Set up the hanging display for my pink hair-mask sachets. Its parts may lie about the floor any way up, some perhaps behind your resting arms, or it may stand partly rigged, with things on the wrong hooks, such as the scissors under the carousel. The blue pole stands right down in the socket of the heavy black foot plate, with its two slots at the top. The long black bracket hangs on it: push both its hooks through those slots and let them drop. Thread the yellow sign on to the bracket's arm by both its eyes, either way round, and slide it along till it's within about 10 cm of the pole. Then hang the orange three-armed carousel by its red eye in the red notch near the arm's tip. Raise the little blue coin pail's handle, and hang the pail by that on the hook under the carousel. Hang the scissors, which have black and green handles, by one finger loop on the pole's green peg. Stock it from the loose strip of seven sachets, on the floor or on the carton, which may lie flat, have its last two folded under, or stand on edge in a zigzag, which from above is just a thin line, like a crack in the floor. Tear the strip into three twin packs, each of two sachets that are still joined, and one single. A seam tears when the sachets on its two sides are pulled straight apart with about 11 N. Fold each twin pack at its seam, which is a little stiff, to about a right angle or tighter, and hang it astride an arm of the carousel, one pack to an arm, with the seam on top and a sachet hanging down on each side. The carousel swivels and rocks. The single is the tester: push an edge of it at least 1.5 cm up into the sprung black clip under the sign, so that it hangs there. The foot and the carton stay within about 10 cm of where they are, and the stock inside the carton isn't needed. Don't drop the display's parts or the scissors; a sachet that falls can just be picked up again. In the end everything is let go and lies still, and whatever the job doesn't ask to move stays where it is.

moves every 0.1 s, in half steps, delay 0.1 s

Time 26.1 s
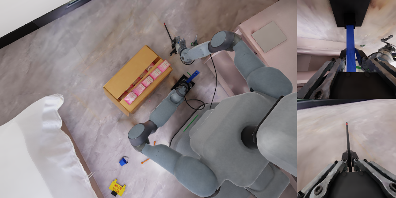C583 R551813422469560573592500539009e604684350 L581784325546566559422499563026e488699220

L500504500e506510492
hold
hold
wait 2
L499508497
L499516497
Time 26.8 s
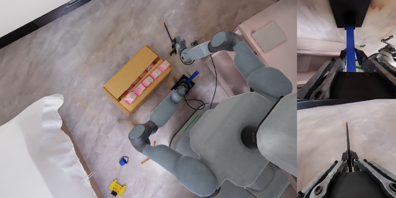C583 R551813422469560573592500539009e604684350 L581785325546566559422499563026e489700219

L498520499
L500522500
L500516500
L500514500
L501514498
